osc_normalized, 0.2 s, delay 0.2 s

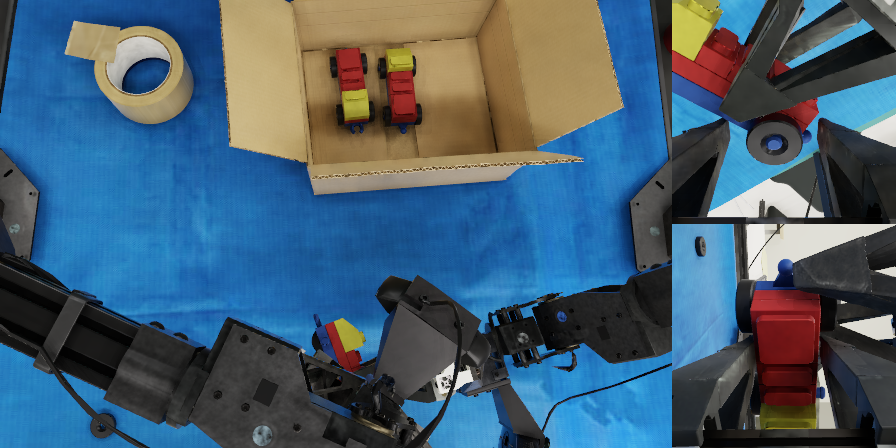R -171 -22 134, -29 96 -2, 0 2 100, 31. L -198 -14 154, 2 -4 -100, -58 -82 2, 42. Camera -135 11 681, 21 -2 -98, 1 -100 2

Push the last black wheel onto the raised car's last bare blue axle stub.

[0.000, 0.000, 0.000, 0.000, 0.000, 0.000, 0.28, -0.011, 0.078, 0.196, 0.013, -0.006, -0.059, -0.51]
